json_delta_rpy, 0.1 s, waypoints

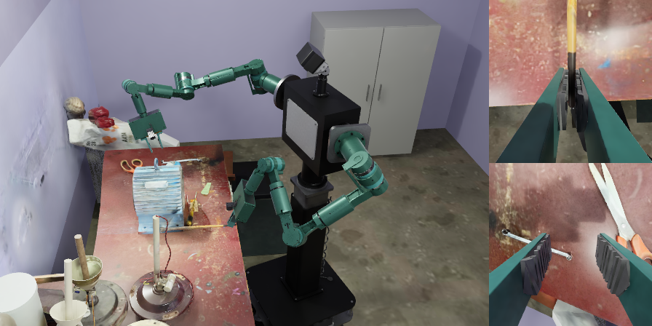R 586 -400 134, -19 19 -96, 98 -3 -20, 43. L 438 145 61, 40 -13 -91, -33 -94 0, 7. Base. Head -19 52. Camera 959 1447 1306, -34 -75 -56, -91 41 0

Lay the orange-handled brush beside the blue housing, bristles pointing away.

{"right": {"position": {"x": 0.3, "y": -0.2, "z": 0.2}, "rotation": {"roll": 0.5, "pitch": -0.5, "yaw": -0.3}, "grip": 0.52}, "left": {"position": {"x": 8.2, "y": -4.7, "z": -6.4}, "rotation": {"roll": 0.1, "pitch": 0.0, "yaw": 0.1}, "grip": 0.00}, "base": {"forward": -0.1, "left": 0.2, "turn_left": 0.0}, "head": {"pan": 0.1, "tilt": -0.1}}
